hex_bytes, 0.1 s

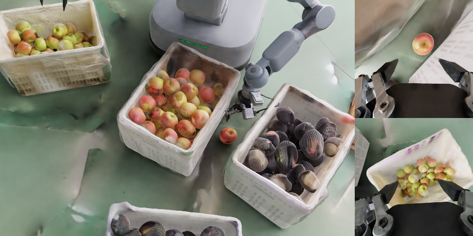R -521 1092 1197, -16 92 -35, -97 -9 22, 101. L 336 1384 793, -11 98 -16, -97 -14 -22, 101. Camera 1496, 3 86 50, 100 -4 0

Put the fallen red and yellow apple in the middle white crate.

80080080080080080000582885280C7F07F07C9000
